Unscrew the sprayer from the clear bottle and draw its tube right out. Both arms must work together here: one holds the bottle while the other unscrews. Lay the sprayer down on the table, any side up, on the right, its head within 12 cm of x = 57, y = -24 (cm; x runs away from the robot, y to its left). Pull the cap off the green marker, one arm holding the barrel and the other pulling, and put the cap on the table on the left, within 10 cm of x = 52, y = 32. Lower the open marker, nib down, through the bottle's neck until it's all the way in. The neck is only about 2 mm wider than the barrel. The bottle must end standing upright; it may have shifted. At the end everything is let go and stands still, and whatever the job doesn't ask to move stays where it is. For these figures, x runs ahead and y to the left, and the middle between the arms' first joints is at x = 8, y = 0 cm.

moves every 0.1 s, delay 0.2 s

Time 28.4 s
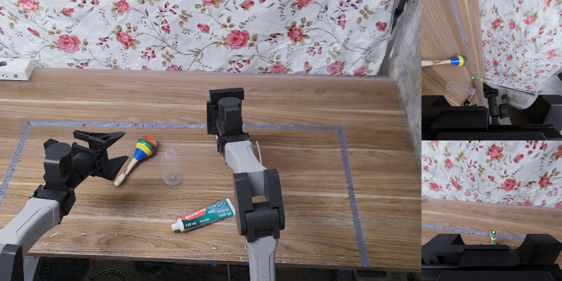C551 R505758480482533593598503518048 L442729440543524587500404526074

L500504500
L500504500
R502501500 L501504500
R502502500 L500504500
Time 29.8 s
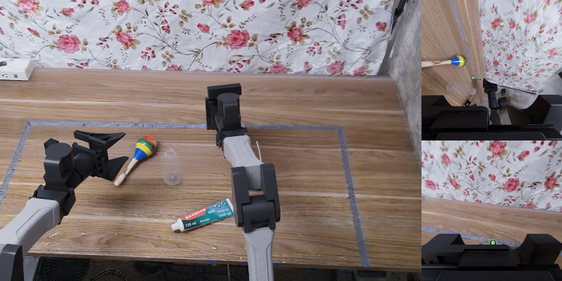C551 R504762490482533593598501519048 L443729440543524587501403526074

R500498504501500501500 L500502501
R500498503 L500502501
R500499502 L500502501
L500502501
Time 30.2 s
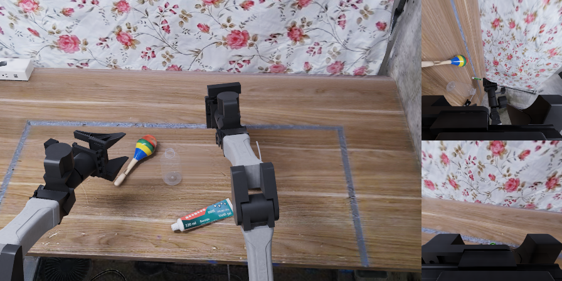C551 R504762491482533593598501519048 L443729440543524587501403526074

L500502501
R502499501 L500502501
R502500501 L500502501
L500502501
L500502501
R502500501 L500502501
R502500501 L500502501
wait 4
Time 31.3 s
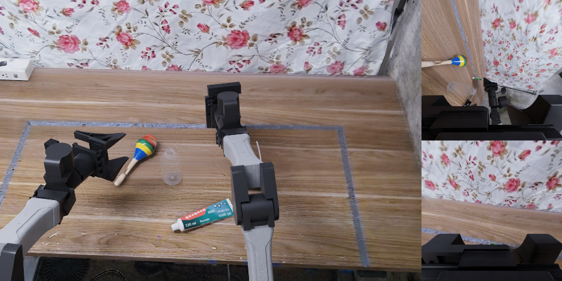C551 R504762491481533593598501519048 L443730440543524587501404526074

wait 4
R499500500500501500460
R500500500500501500460
R500500500500501500467
R500500500500501500487
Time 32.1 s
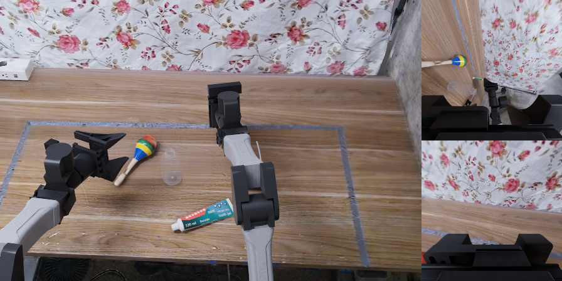C551 R504762491481532593598501519014 L443730440543524587501404526074

R500500500500501500488
R499500500500501500488
hold
R501486493497503503490
R502473486494505506490
R495458481492506520490
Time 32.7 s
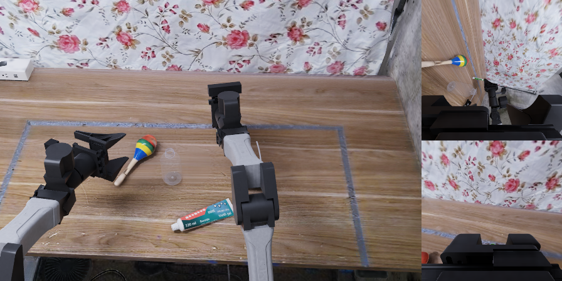C551 R504762492482532593598502519013 L443730440543524587501404526074

R489445477491507533490
R485438470493508543490
R481433465497509549490
R473437457497509551490
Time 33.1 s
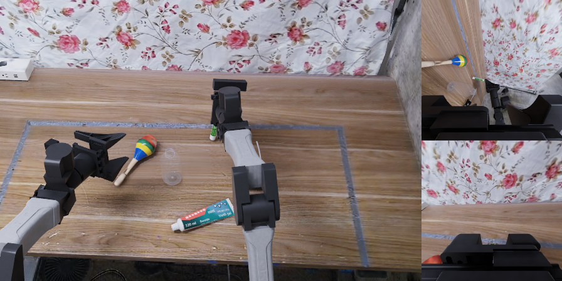C551 R502757489480536591596526511013 L443730440543524587501404526074

R465448452495507552490
R465456453495507552490 L503494509500497498500
R469460454494507552490 L506488517501494496500
R471460454495508552490 L516487522501494496500
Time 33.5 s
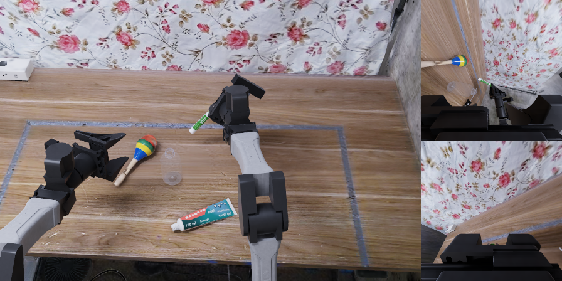C551 R497745477476531592574567497013 L443730440543525587501404527074

R471455454496508552490 L525482524503495496500
R475455456498509549490 L529483526504497496500
R480455458499511547490 L527487529503497496500
R483462462499509539490 L519491529502497496500
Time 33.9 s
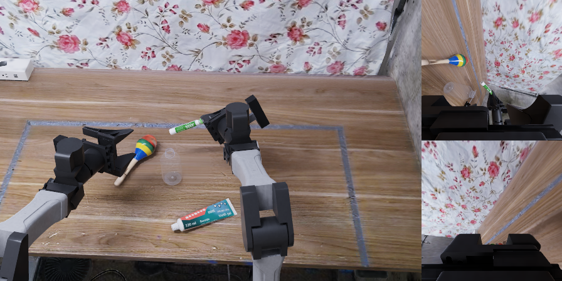C551 R490742465473528592534592482013 L450731446543526587501404528074

R486469465499508533490 L515493526502497497500
R491477473499506522490 L511491519503497497500
R495483479500505514490 L509488514503498497500
R498488491502502506490 L504489503503500498500
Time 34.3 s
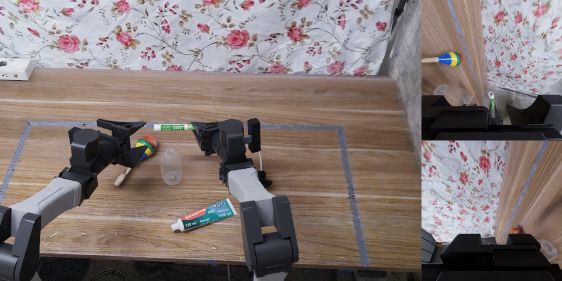C551 R483738454470524592501597475013 L454734454542527587501404529074

R499493499504499501490 L500490495503501499500
R499493499504499499490 L500491494503501499500
R498495498503499499490 L500491494503501499500
R497497497 L501491494503501499500
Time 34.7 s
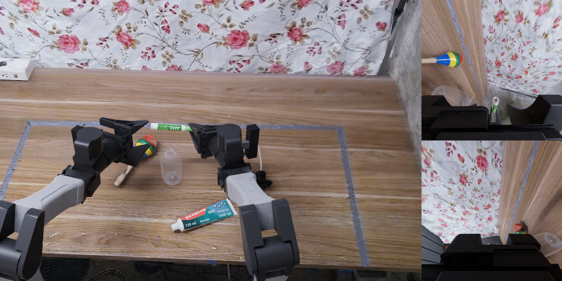C551 R483736454470522593497597476013 L455734454542527587501404529074

R497498497 L501491494503501499500
R497498497 L501491494503501499500
R497498497 L501491494503501499500
R497498497 L501492494
R497498497 L501492494
R498498498 L501491494
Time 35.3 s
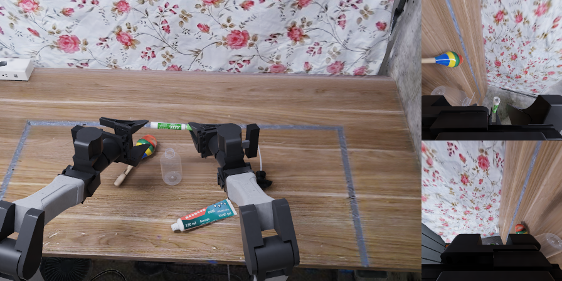C551 R483736454470521593497597477013 L455734454542527587501404529074

R499499498 L501490495
R499499498 L501490495
R499499498 L501490495
R500499498 L501490495
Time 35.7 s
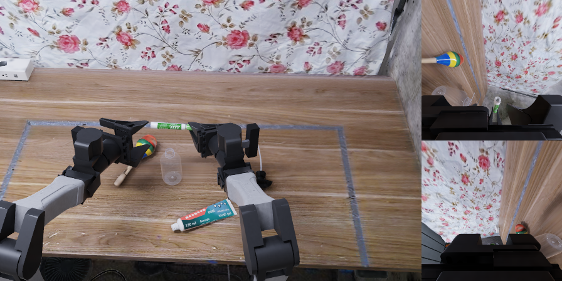C551 R483736454470521593497597478013 L455734454542526587501404529074

R500499498 L501490495
R500500498 L501491495
R499500498 L501494497
R499500498 L501498498
R499500498
R500500498 L501502500
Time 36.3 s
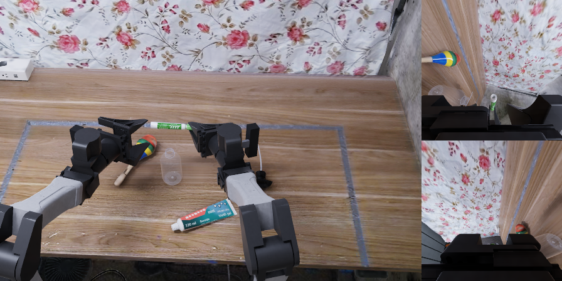C551 R483736454470521593497597478013 L455731453543524587501403526074

R500500498 L500502500
R500500498
R499500498
R499500498
R500500498
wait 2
R499500498
R500500499 L507509506497501501490
R500500500 L514516511494503502490
L518517517494503502500
L520516521494504501500
L519513520495504501500
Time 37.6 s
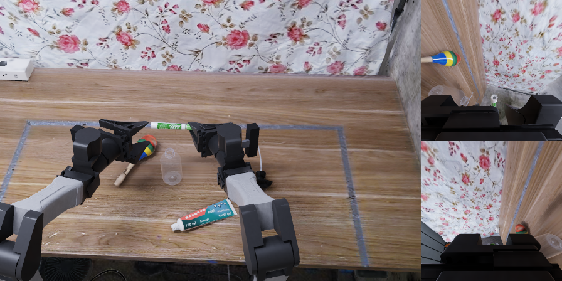C551 R483736454470521593498597478013 L457733455544525586501404527065

L518510520495503501500
L516509518496503501500
L515509515496502501500
L505500507499501500500
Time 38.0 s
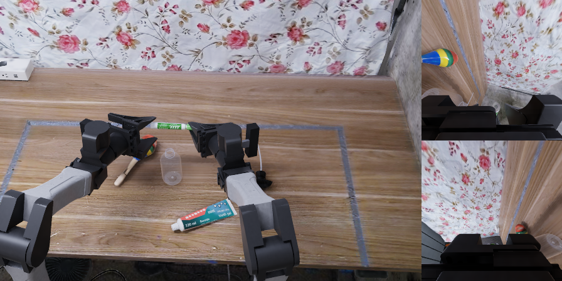C551 R483736454470520593498597478013 L461734461546526585502404528065

L498491501502499499500
L497491500502499499460
L498491500502499499460
L499492499501500500460
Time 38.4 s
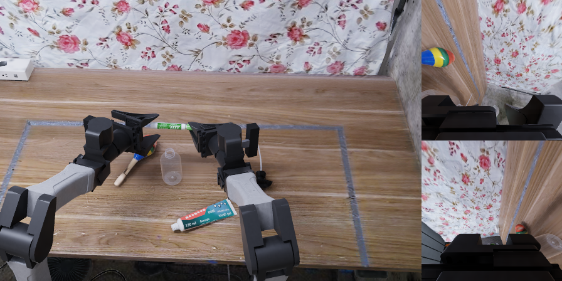C551 R483736454470520593498597478013 L462734462546526585502404528050

L499493499501500500471
L499494500501500500484
L499494499501500500485
L499494499501500500485
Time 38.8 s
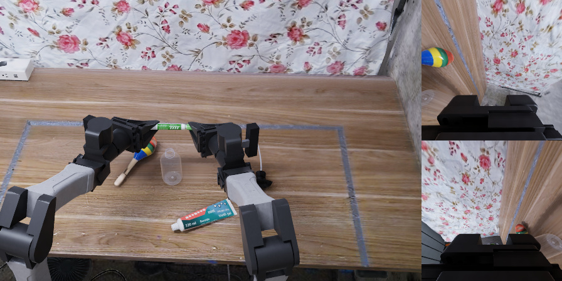C551 R483736454470520593498598478013 L462733462546525585502404527016

L499494499501500500485
R510506503497505499490 L491501504498495501490
R519513506495511497490 L482507509496490503490
R528511503495514496490 L473509513496486504490
R537508500495517496490 L465510518496483505490
R544509502495519496490 L459511521496480505490
R550509504496522495490 L452511524496478505490
R546507503496519496490 L453509523496479505490
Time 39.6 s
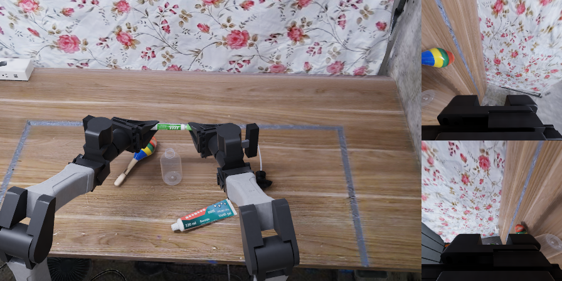C551 R484737454474522594498597477013 L460734462544526586502404528016

R531505498497513497490 L468508514496486503490
R513501500499506499490 L488500505499494501490
R504498505501502500490 L498491500502499499490
R504498505 L500491500
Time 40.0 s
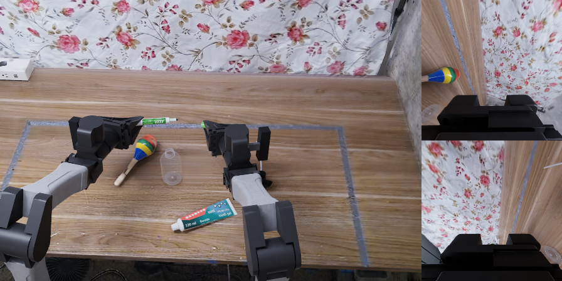C551 R493737457485522596498597477013 L449736468530528591501404529016

R504498505 L500492500
R505498505 L499493500
R505498505 L499494501
R505498505 L498494501
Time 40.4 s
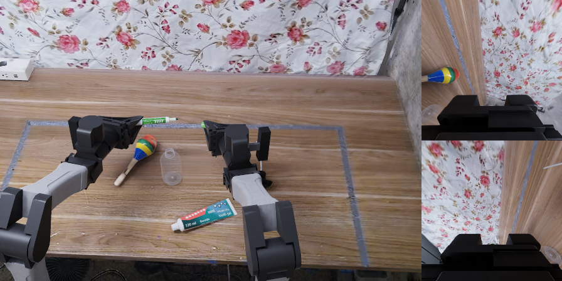C551 R493737457485522596498597477013 L449735467530528591501404529015

R505498505 L499494501
R505498505 L499494501
R505498504 L499494501
R505498503 L499494501
R505499502 L499494501
R505499502 L499494501
R505499502 L499494501
R505499502 L500496500
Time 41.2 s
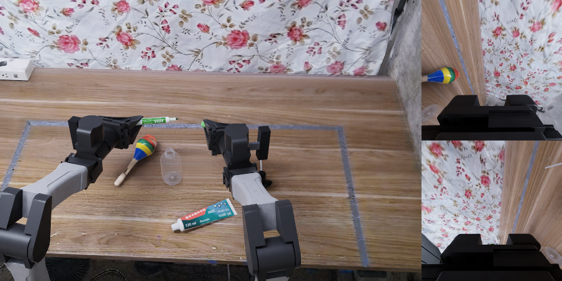C551 R493737458485522596497597478013 L449735467530528591501404529015

R504499502 L500497501
R504499502
R503499502
R502499501
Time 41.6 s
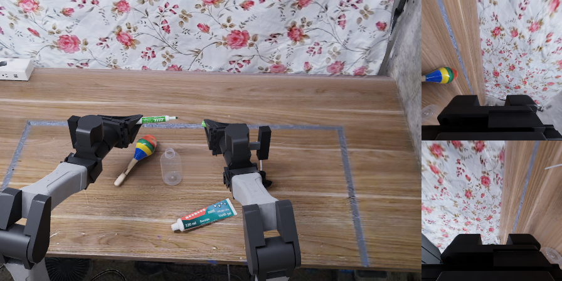C551 R493737458485522597497597478013 L449733467530527591500404528015

R502500501
R502500501
R502500501
R502500501
R502500501
R502500501
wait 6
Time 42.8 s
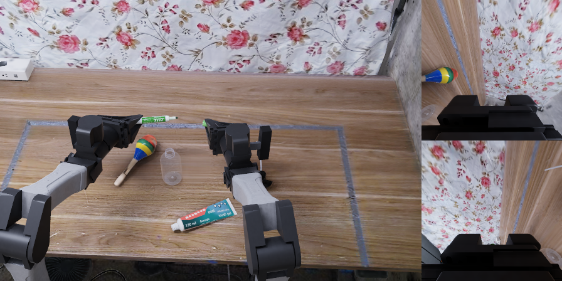C551 R494737458487522597497597478013 L449733467530526591500404528015

R497508494502494493490
R493516488504488487490
R491507479512481476490 L501500499501503508490
R488500470518474469490 L502500498501506516490
R486503466519470464490 L510499493503512527490
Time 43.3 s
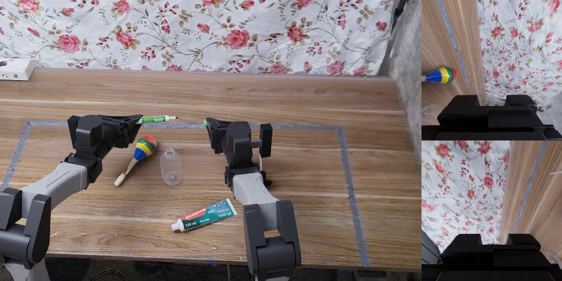C551 R495737458484517597507598484013 L449733467530526592500404528015

R486502465521468462490 L517501486505518536490
R486498466521467462490 L518503481506521541490
R487497466520467462490 L519504477506523544490
R488501466520467462490 L519515479504524545490
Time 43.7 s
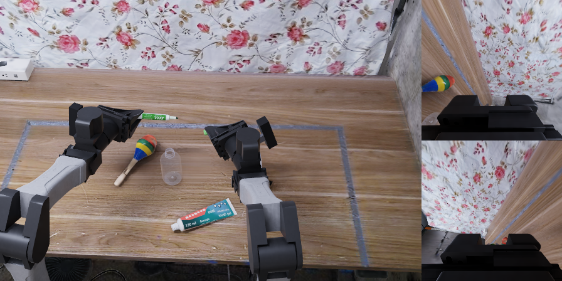C551 R494740453465512593542591504013 L452729468531527591527406519015

R489504465519467462490 L518525482502525546490
R490506464518467462490 L513524484502523546490
R491506463517467462490 L509523485502521547490
R489506462517466463490 L509524485502521548490
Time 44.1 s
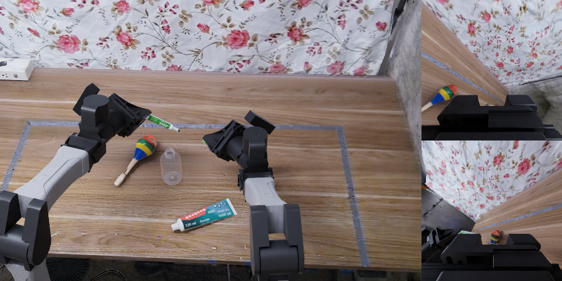C551 R494743448445513583566567534013 L459726464537532587564423501015

R487506460517465463490 L508526485502521548490
R488505461517467465490 L508526486503520548490
R490504461516468467490 L508525486503520548490
R491500466514473472490 L510524488504519546490
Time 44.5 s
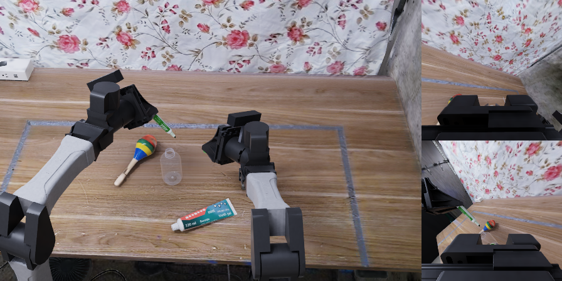C551 R494745443431523569572533561013 L465722460539537584586454480015

R489495470512476477490 L513521490505519543490
R489492475509482485490 L511535491502516536490
R489489479506486491490 L508548492499513530490
R493493489504491497490 L505534493499506517490
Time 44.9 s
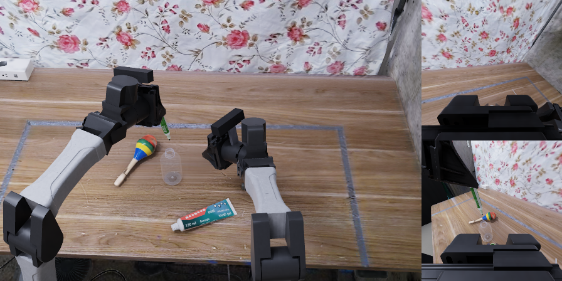C551 R493745439426533558563506577013 L471720456540540582591489460015

R495497498503494500490 L504516493500502506490
R495498498502495501490 L502512495500503503490
R493498497502495501490 L500507496501505503490
R492498496501494501490 L500505496501505503490
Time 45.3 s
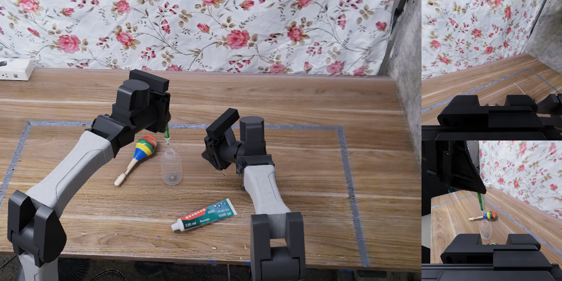C551 R493745439425534557561501579013 L473725455540543581590498457015

R492497495501495502490 L500504496501505503490
R492497495501495502490 L500504495501505503490
R492498494500495502490 L500504495501505502490
R492499493500495502490 L501505494500505502490
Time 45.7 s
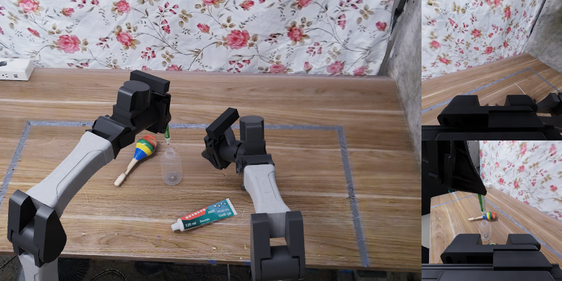C551 R493745440425534557560500580013 L473725455540543581590499456015

R492499493500495502490 L501505494500504502490
R492499493500495502490 L501505495500504503490
R492499493500495502490 L501505495500504503490
R492499493500495502490 L500505495500504503490
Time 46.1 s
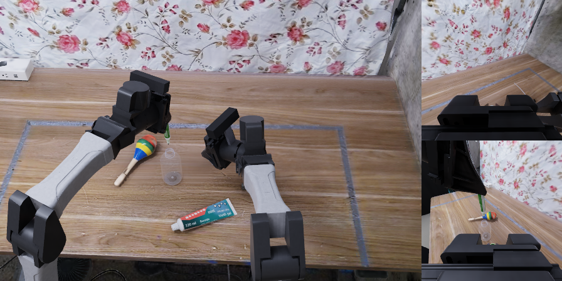C551 R493745440425534557560500580013 L473725455540542581590499456015

R493500494500496501490 L500505495500504502490
R495500495500497501490 L500505495500504502490
R497501496 L501506495500504502490
R499501497 L501506494499504503490
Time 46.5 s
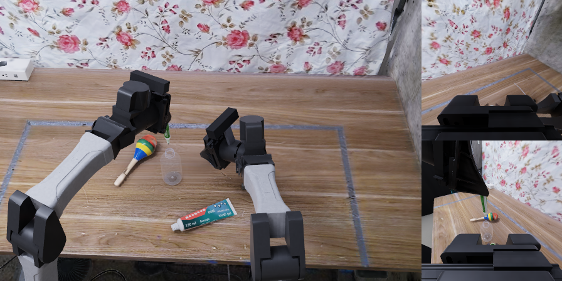C551 R492744439423532555558501581013 L473725455540542581590499456015

R499502497 L500506494499504503490
R499502497 L500506494499504503490
R499502497 L500506494499504503490
R499502497 L500506494499504503490
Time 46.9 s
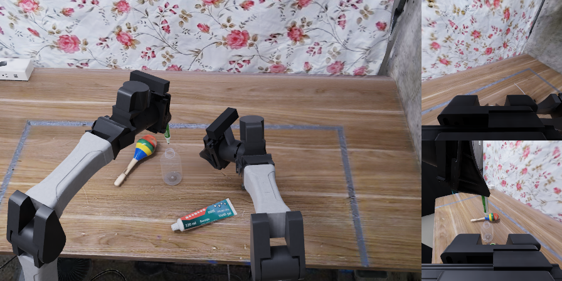C551 R492744439422532554557501582013 L473724455541542581590499456015

R499502497 L500506494499504503490
R499502497 L500506494499504502490
R499502497 L500505495499503502490
R500502498 L500504497
R500502498 L500503499
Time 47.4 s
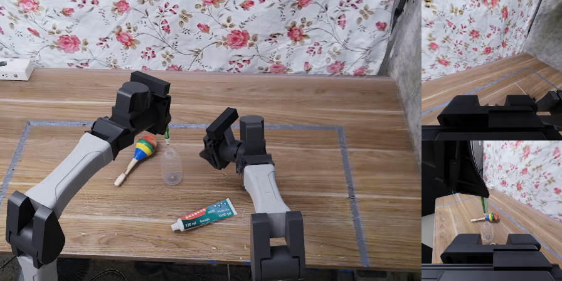C551 R492744439422532554557501582013 L473725454542542580589500453015

R500502498 L500503499
R500502498 L500503499
R500503498 L500503499
R500502498 L500503499
R500502498 L500503499
R500502498 L500503499
R500502498 L500503499
R500502498 L499503499
R500502498 L500503499
R500502498 L500503499
L500503499
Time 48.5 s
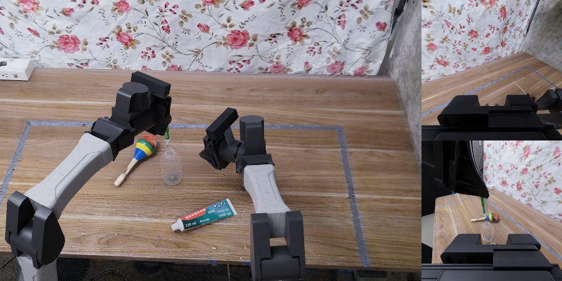C551 R492744439422532554557501582013 L473725454543542580588501453015

L499503499
L499503499
L499503499
L503516503497499502490
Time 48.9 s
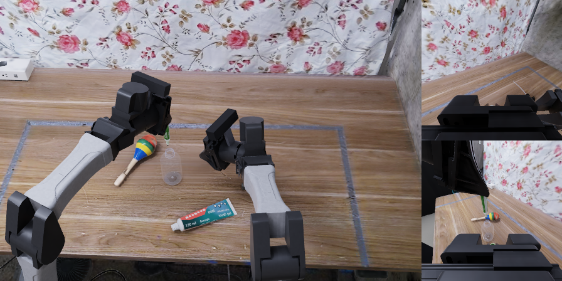C551 R492745439422532554557501582013 L473725454543542580588501453015

L506530507496498504490
L507532507494497503490
L508534507493496502490
L507531507494496501490
L506526506495496501490
L501508503499498500490
L498493500502500499490
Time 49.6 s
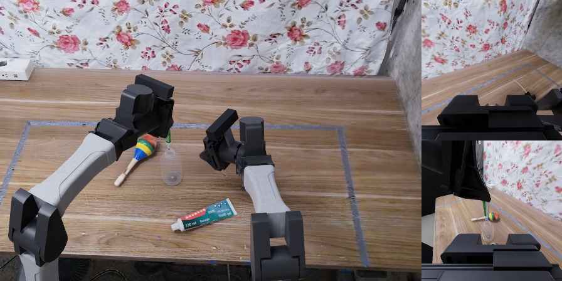C551 R492745439422532554557501582013 L474729454542545579588501452015

L498494501
L498494501
L499494500
L500495500
